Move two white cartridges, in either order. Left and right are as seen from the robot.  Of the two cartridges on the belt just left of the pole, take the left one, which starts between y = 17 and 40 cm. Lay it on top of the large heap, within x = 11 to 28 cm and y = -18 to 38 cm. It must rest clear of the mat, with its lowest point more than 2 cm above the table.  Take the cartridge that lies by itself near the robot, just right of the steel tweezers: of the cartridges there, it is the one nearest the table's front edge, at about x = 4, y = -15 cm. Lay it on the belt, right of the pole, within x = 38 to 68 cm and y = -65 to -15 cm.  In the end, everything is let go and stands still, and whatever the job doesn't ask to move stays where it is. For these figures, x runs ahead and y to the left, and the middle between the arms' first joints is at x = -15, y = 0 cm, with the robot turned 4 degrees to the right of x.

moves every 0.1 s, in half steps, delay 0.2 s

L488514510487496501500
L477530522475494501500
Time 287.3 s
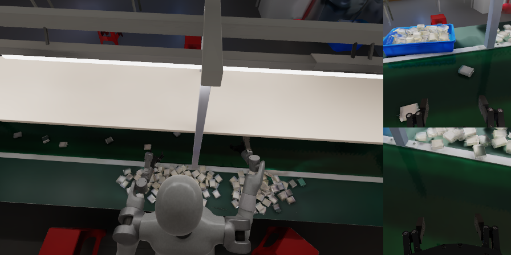C556 R576797415481557580597499524071e570786289 L440794396517524596598502482071e417788256

L467532532471492500500
L462536535469492501500
L461536537467490501500
L461536537467490503500
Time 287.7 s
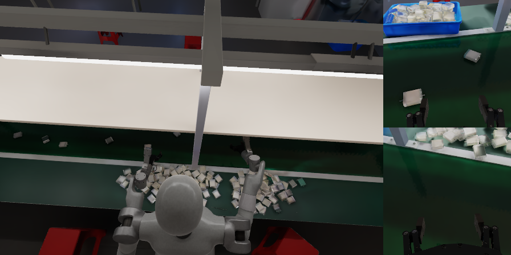C556 R576797415481557580597499524071e570786289 L435801399513542590599500486071e417790264

L463534537467490501500
L465534537467492501500
L465534537467492501500
L463536537467490501500
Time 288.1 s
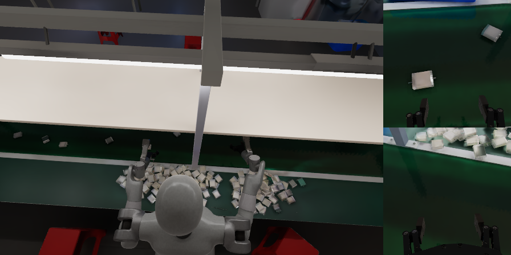C556 R576797415481557580597499524071e570786289 L427810405506564577600499493071e417791280

L466534536469490501500
L455538527468492507500e398434582
L456532525470494508500e424438576
L466516517482496506500e455458548
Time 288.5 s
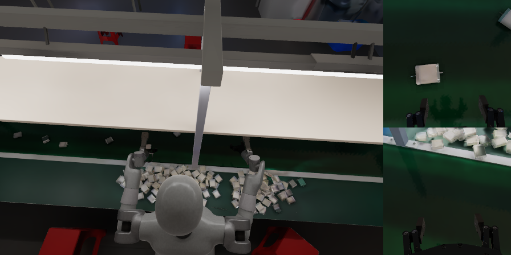C556 R576797415481557580597499524071e570786289 L423817411504578562600496499071e410786295

L479508514491496504500
L486514509489496502500
L490512510490498500500e487476530
L488508510492498500500
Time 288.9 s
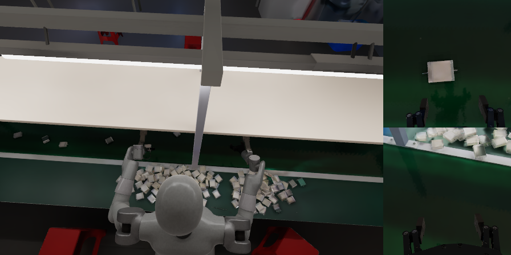C556 R576797415481557580597499524071e570786289 L417822414499586552600499502071e401778305

L486508509491498502500
L492510509492498500500e490476527
L490510508491498502500
L486506507493498503500
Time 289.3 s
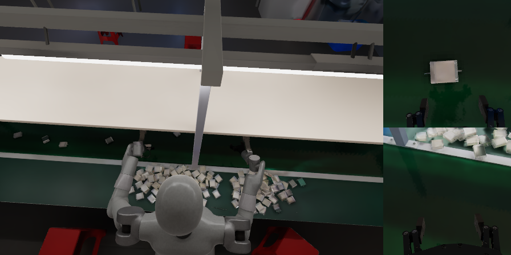C556 R576797415481557580597499524071e570786289 L416824416499589546600499504071e400775309

L497502503
Le489488506
Le489490504
L494500501
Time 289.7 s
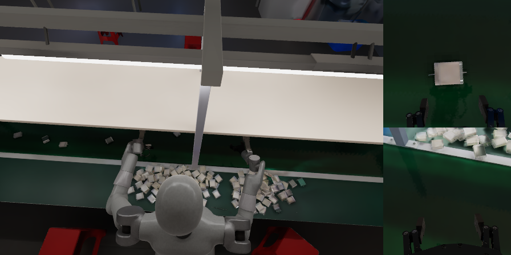C556 R576797415481557580597499524071e570786289 L415825417498590543600499505071e399772313

hold
hold
hold
hold
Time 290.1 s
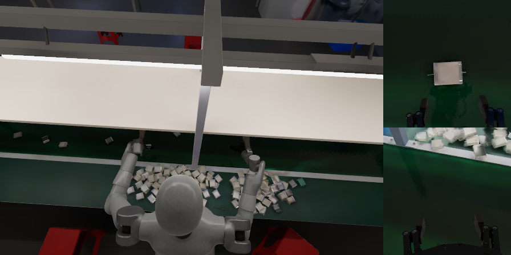C556 R576797415481557580597499524071e570786289 L414825417498590543600500505071e398771313

hold
hold
hold
hold
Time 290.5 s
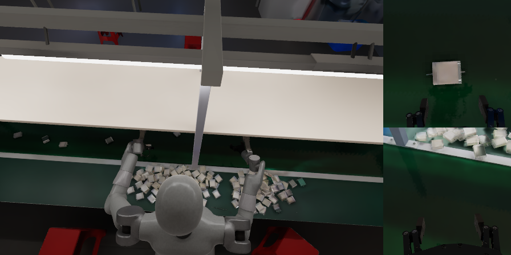C556 R576797415481557580597499524071e570786289 L415825417498591542600500505071e398771313

hold
L496522511
L492538519
L488542516
L491530512e486476515
L496524509e486476515
L494518511
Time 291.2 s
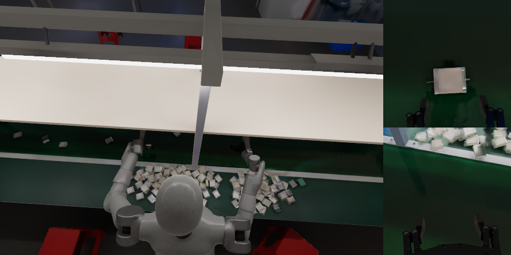C556 R576797415481557580597499524071e570786289 L414832420499591543600499505071e398769315

L500518508
L501514506
L505510505
L505510505e496486511
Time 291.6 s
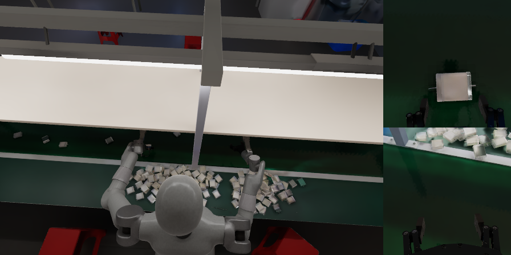C556 R576797415481557580597499524071e570786289 L412836422498591542600500505071e396766318

L505512507e496484511
L494514507
L499508504
L504502501
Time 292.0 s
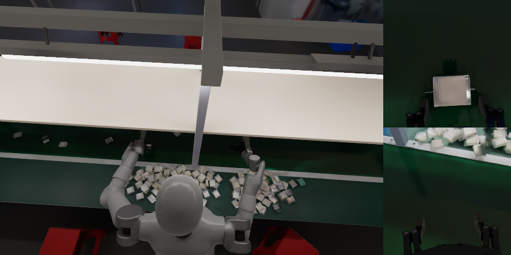C556 R576797415481557580597499524071e570786289 L413838423498591542600500505071e396764319

L506500501
L506500501
L506500501
L504500499
hold
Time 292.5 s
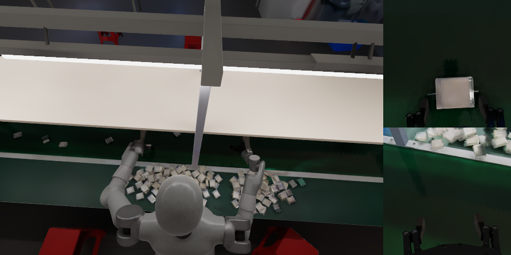C556 R576797415481557580597499524071e570786289 L412839423498591542600500505071e397764320

hold
L500502500500500500470
L500502500500500500470
L500502500500500500480
